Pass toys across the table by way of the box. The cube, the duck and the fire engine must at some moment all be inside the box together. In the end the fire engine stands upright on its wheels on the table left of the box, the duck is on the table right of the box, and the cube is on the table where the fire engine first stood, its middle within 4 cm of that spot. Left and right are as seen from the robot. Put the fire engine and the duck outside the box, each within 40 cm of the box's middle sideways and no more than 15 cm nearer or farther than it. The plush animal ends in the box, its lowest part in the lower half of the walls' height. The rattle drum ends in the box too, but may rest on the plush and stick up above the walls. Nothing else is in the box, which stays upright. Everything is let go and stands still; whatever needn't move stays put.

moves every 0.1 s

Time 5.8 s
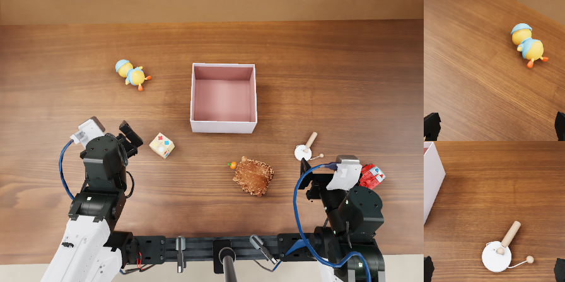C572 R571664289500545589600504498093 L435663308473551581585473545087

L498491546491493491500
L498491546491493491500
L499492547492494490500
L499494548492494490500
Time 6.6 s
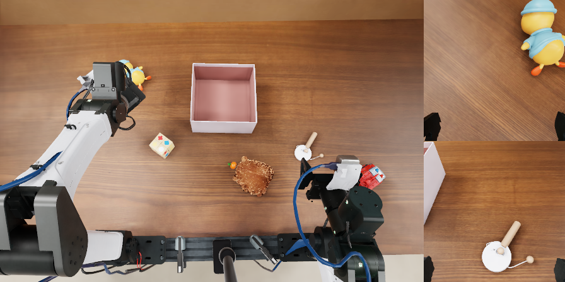C572 R571664289500545589600504498093 L436670335476583550575483564087

L500498551492494489500
L500500550491493489500
L500500550491493489500
L500500548493494489500
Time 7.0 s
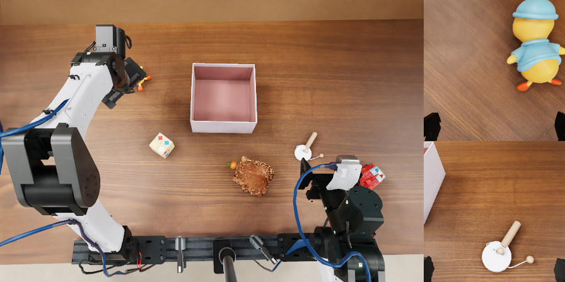C572 R571664289500545589600504498093 L436672346482592534570488570087

L500498538497495491500
L499497531499496493500
L499497526499496494500
L498498525499496495500
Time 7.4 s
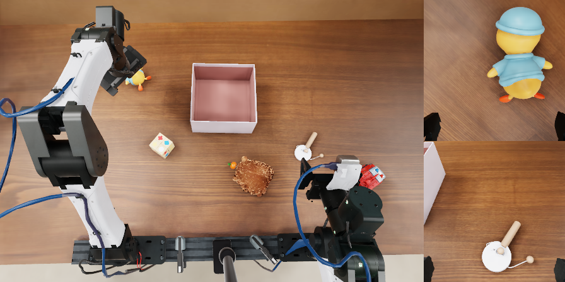C572 R571664289500545589600504498093 L437674355487596526567488573087

L498499522499496495500
L498500521499497496500
L497499520499497496500
L497498517501497497500
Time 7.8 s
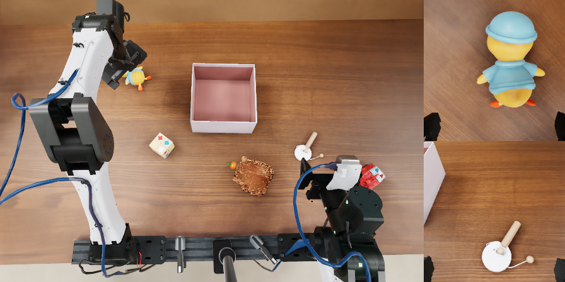C572 R571664289500545589600504498093 L437675360491597521565490575087

L496499515501497497500
L497498514500497497500
L497499515500497497500
L497501515500497497500
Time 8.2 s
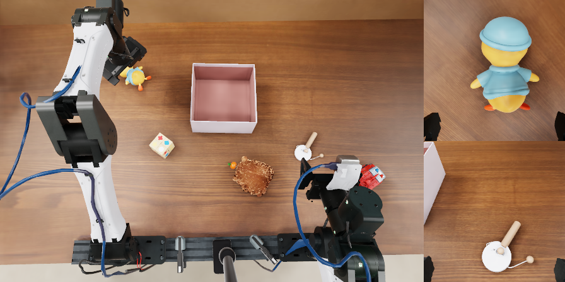C572 R571664289500545589600504498093 L437675362492598518564491577087

L496501515500497497500
L496500513501498498500
L496500511502498498500
L496499507502498499500
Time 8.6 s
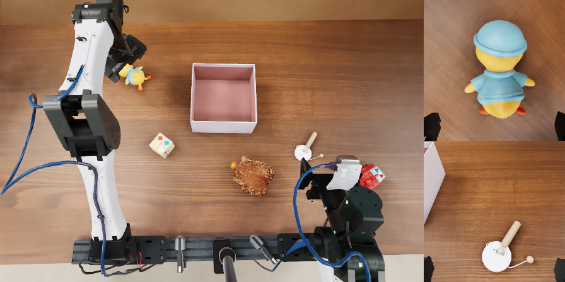C572 R571664289500545589600504498093 L437675364494598516563491577087

L496498506502498499500
L496499506
L496499506
L497499504
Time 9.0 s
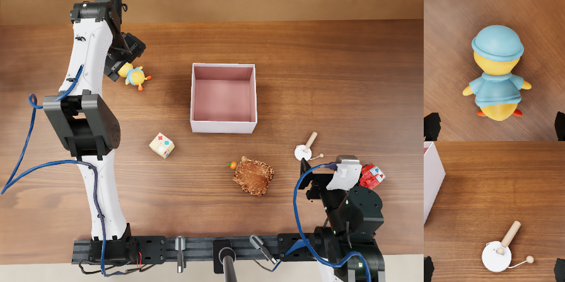C572 R571664289500545589600504498093 L436675365494598518562490578087

L498500502
hold
hold
hold
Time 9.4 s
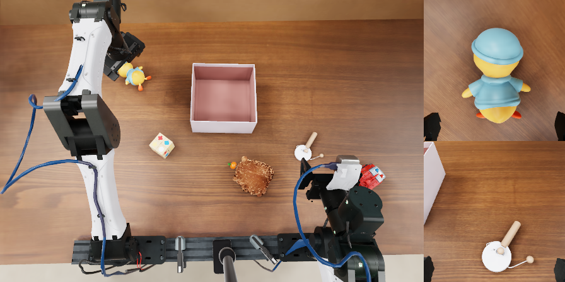C572 R571664289500545589600504498093 L436675365494598518562489578087

hold
L496503506
L493506513
L492517514500501500500
L493526512
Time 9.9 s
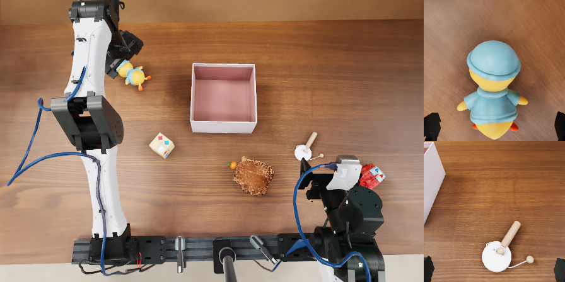C572 R571664289500545589600504498093 L434678369494598518560489579087

L497530506
L500531502500503500500
L501532494497503500500
L501522493498503501500
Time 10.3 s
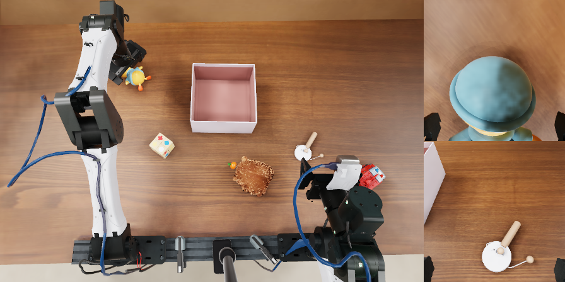C572 R571664289500545589600504498093 L434690371495598517560489579087

L500506496501503501500
L500497496501503501500
L500492496
L500492496
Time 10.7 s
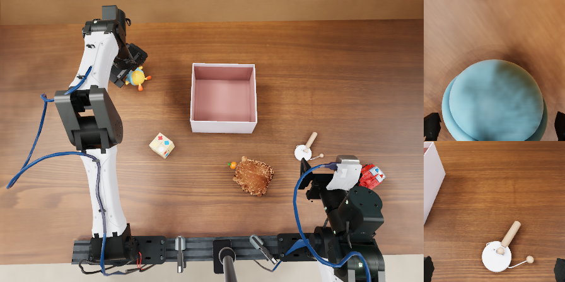C572 R571664289500545589600504498093 L434693370495598518561489579087

L500492496
L500492496
L500493497
L500493500
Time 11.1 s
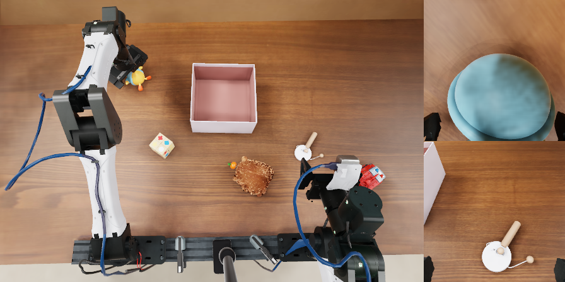C572 R571664289500545589600504498093 L434693369495598517562490578087

L500493501501501500460
L500493502501500500460
L500493502501500500460
L501495502501500500460
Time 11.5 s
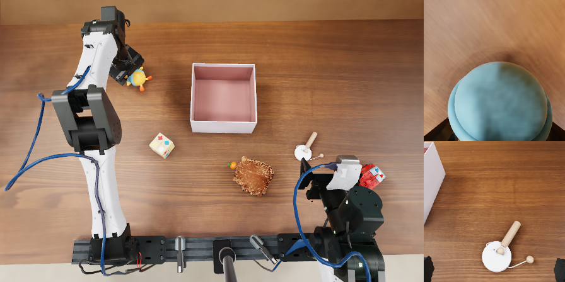C572 R571664289500545589600504498093 L433693369495598517563490577055

L501496503501500500460
L501496503501500500460
L501483508503502500460
L501470513504504500460
